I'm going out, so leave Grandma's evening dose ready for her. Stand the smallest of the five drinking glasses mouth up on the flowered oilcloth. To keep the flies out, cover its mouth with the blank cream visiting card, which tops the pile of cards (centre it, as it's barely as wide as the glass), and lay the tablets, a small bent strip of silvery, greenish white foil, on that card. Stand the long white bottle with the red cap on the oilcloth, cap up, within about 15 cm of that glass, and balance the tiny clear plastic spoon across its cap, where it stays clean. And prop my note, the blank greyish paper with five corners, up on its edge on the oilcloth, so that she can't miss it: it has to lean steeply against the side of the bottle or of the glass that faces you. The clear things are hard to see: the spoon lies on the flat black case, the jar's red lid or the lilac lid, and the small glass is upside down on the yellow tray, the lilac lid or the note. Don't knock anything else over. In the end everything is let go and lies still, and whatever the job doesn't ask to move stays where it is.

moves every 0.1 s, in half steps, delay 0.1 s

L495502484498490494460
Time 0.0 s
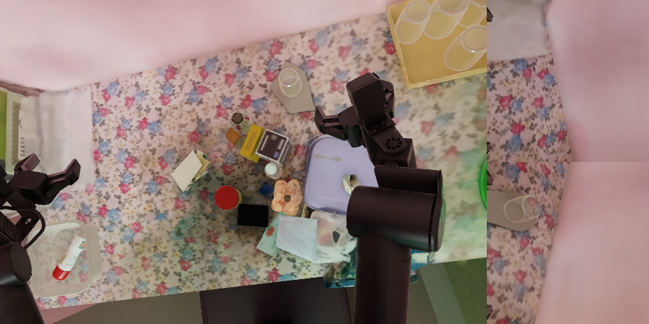C576 R511683307468559574591499541107e518647183 L352684282512560579599499486107e377647160

L490504467497480488460
L489506457497472484460
L489504455497468482476e528498470
L489504455495466480489e526498472
L483504453495466482500
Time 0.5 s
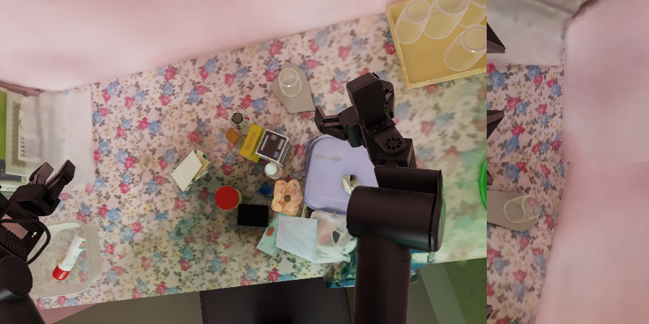C576 R511683307468559574591499541107e518647183 L350685274503561579599486507058e384648156

L487500455497466482500
L489500455495466482500
L485500453495466482500
L483500451495466482500
L481504449493468482500
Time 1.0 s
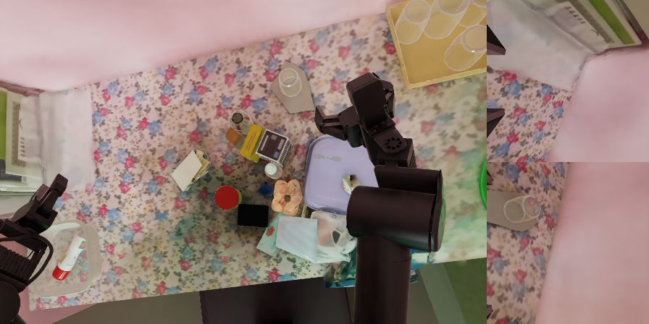C576 R511683307468559574591499541107e518647183 L347685263490564576588470537056e389647150

L483502451495468482500
L485500451495466482500e495484458
L485502451493466484500e495484458
L483504451493468484500
L485502451495468482500
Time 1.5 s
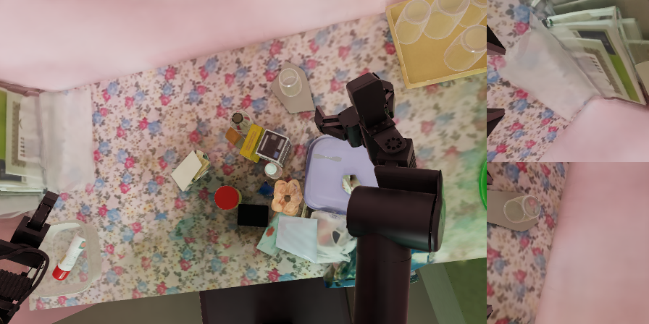C576 R511683307468559574591499541107e518647183 L343685251479571567564458564056e389643140

L485500451495466482500e500482462
L487502451495468482500e497480460
L489502453495470482500
L489502453493468482500
L489502455495466482500e500482470
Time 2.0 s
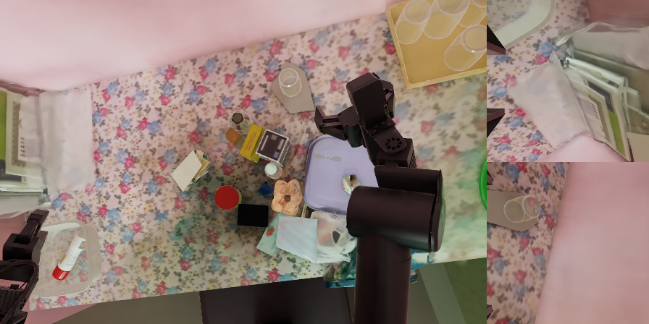C576 R511683307468559574591499541107e518647183 L340685240473577558537452580056e390640133

L489502455495466482500e496480466
L491506453493468482500
L491504455495468482500
L491504455497468482500e500484476
L491506453495468482500e494482476
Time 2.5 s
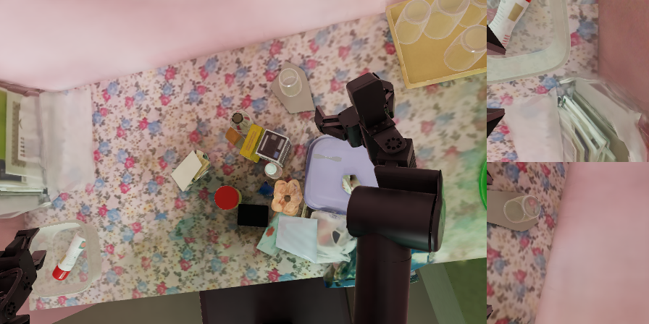C576 R511683307468559574591499541107e518647183 L337685229471584546502452588056e391637128

L491510455493468482500
L491510457495468482500
L491512459497466482500e497492488
L489516459495466482500e491492489
L494522466495470482500
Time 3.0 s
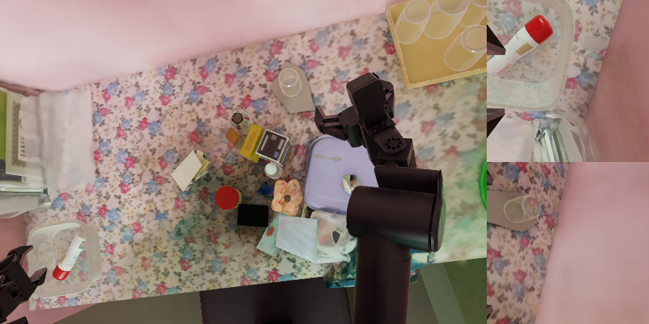C576 R511683307468559574591499541107e518647183 L334688218474590534468458585056e391635125

L494524470495468482500
L493526478497466480500e493508512
L495526486497466480500e485510515
L497528490495468482500
L498524496497472484500
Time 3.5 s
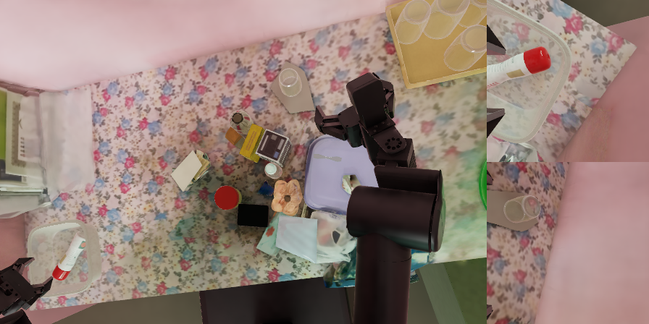C576 R511683307468559574591499541107e518647183 L332694211481595523438470572056e390636127

L500514502499480488500e479506511
L498512502499482490500e468502504
L500514500497482490500
L502516500497480488500
L500512504499488492500e472502506
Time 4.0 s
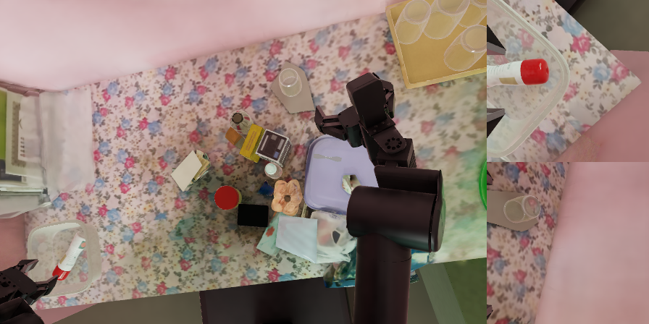C576 R511683307468559574591499541107e518647183 L332699210488598518422480559056e387638131

L498514504500492496500e460492493
L496512500
L500508498
Le488496495
Le488496495
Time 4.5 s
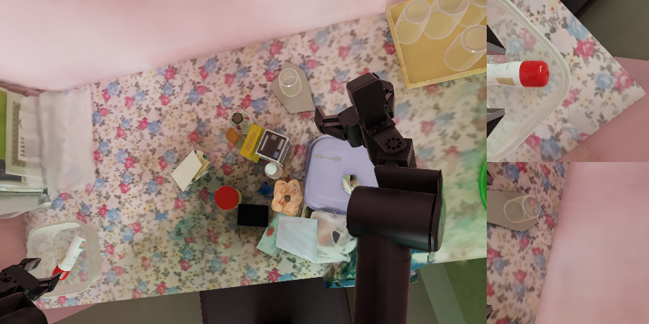C576 R511683307468559574591499541107e518647183 L332701211490598517418482554056e383638132

hold
hold
hold
L502516502
L504532504
L506540504e476496500
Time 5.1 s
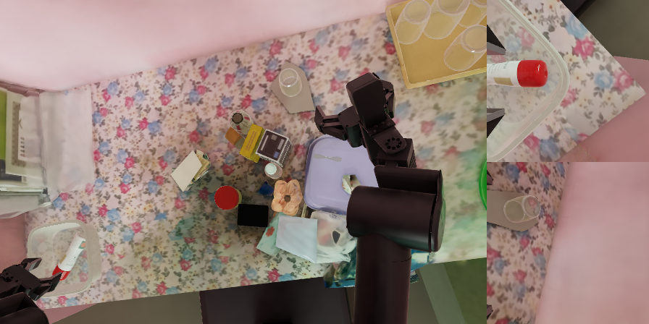C576 R511683307468559574591499541107e518647183 L332703211489598517418481555056e381638131

L506540504500498498500e466494500
L500536500
L500534498
L500530502e474496502
L500526502e466492500
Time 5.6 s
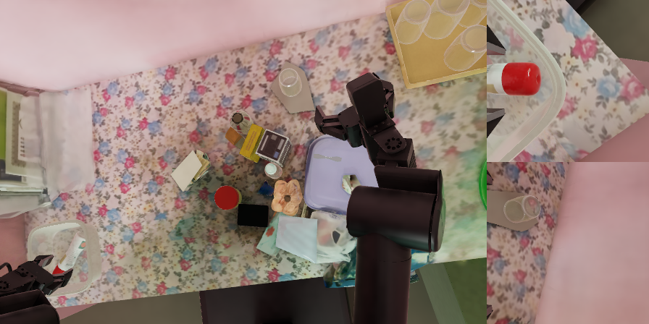C576 R511683307468559574591499541107e518647183 L333712212490598518417482554056e378638132

L498514498
L500514496
L500514498
L500516500e478494503
L500514502e474494502
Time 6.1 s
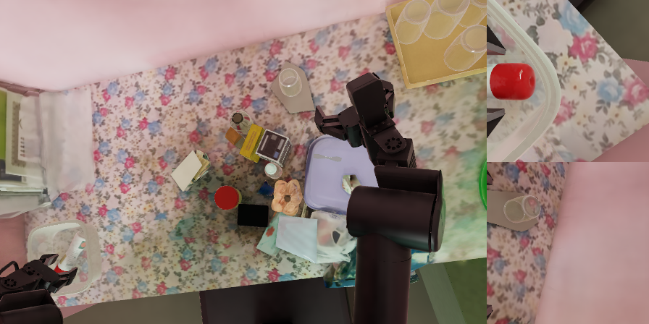C576 R511683307468559574591499541107e518647183 L333716212490598517418482554056e374637132

L496514498
L500512498
L500508500
L500502502
hold
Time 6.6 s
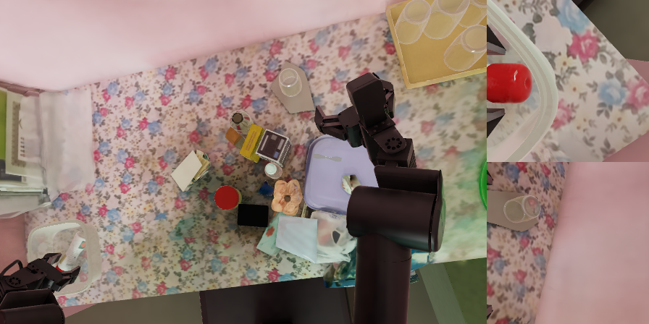C576 R511683307468559574591499541107e518647183 L332719212490598517418482554056e371636132

hold
hold
L500500500500498500466
L500500500500500500466
L500500500500500500477
L500500500500500500486
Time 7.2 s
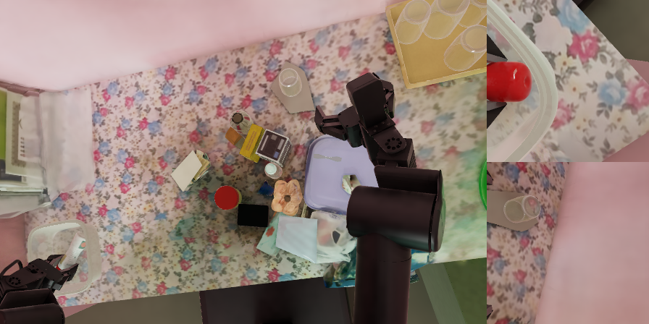C576 R511683307468559574591499541107e518647183 L332719212490598517418482554037e371636132

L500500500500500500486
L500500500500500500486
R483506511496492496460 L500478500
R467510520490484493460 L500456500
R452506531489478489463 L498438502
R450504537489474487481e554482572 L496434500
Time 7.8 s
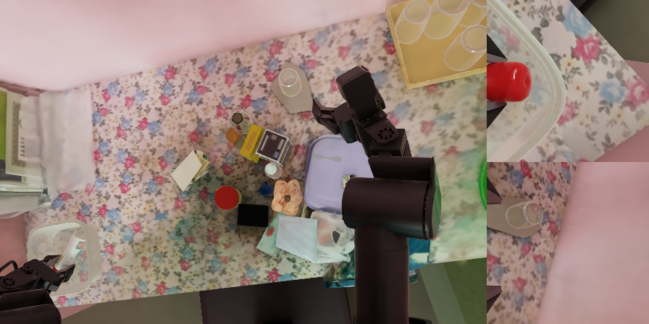C576 R506685310464564567587498549069e521646190 L333712212491598517417483554037e369635131

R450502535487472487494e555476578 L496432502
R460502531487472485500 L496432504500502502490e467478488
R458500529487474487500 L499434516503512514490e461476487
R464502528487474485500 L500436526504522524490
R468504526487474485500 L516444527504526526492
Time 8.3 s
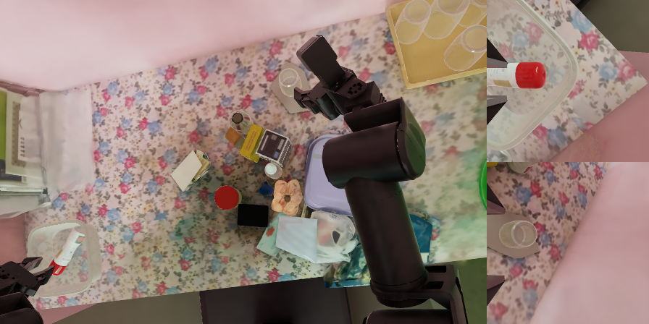C576 R495687316457575550574497567063e529641206 L332697214485597519422476557027e364631128

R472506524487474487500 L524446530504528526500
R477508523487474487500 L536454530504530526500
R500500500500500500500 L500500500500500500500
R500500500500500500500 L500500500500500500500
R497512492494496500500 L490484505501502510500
